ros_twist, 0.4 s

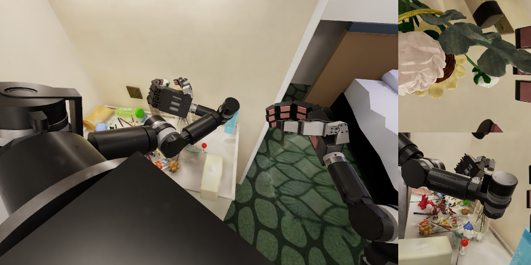R 545 75 414, 10 83 54, 54 41 -73, 83, tips -31 89 164, -3 175 199, -8 199 174, -6 219 146. L 561 596 348, 36 58 73, 41 -80 43, 61, tips -23 -99 156, -20 -162 173, -27 -183 148, -26 -200 119. Base. Head 39 49. Camera 99 40 787, 51 41 -75, 63 -78 0

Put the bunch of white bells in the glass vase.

right_twist: {linear: {x: 0.000, y: 0.000, z: 0.000}, angular: {x: 0.00, y: 0.00, z: 0.00}}
right_gripper: {position: 0.082}
right_thumb: {thumb_x: 0.000, thumb_y: 0.000, thumb_z: 0.000}
right_index: {index_x: 0.000, index_y: 0.000, index_z: 0.000}
right_middle: {middle_x: 0.000, middle_y: 0.000, middle_z: 0.000}
right_ring: {ring_x: 0.000, ring_y: 0.000, ring_z: 0.000}
left_twist: {linear: {x: -0.033, y: -0.019, z: 0.005}, angular: {x: 0.00, y: 0.00, z: -0.03}}
left_gripper: {position: 0.061}
left_thumb: {thumb_x: 0.000, thumb_y: 0.000, thumb_z: 0.000}
left_index: {index_x: 0.000, index_y: 0.000, index_z: 0.000}
left_middle: {middle_x: 0.000, middle_y: 0.000, middle_z: 0.000}
left_ring: {ring_x: 0.000, ring_y: 0.000, ring_z: 0.000}
cmd_vel: {linear: {x: 0.000, y: 0.000}, angular: {z: 0.000}}
head: {pan: 0.00, tilt: 0.00}
